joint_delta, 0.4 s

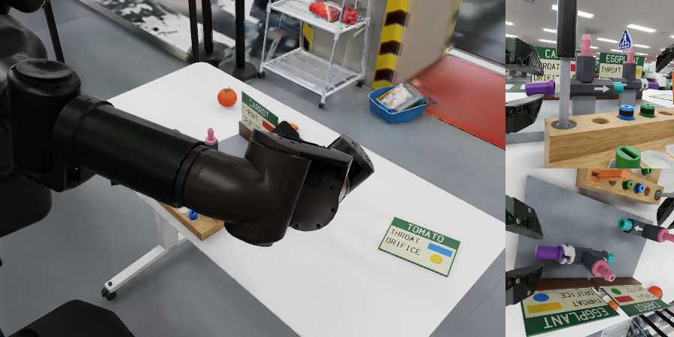R joints 98 -112 -71 -93 -29 -7 31, 487 -236 109, 30 60 -74, 94 -4 35, 36. L joints -34 52 -95 -110 -28 38 39, 431 90 82, 87 -49 -10, -11 -1 -99, 28. Camera -183 -805 890, 53 56 -64, 73 -69 1

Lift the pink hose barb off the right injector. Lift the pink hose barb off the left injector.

R457499507450646505506501 L435583430363351595314504
